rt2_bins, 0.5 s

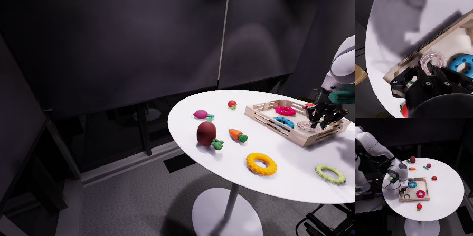R 452 -205 25, -3 1 -100, 69 72 -1, 27. Camera 275 565 378, 77 -40 -49, -47 -88 -3

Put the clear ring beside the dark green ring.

0 128 128 128 128 128 128 255
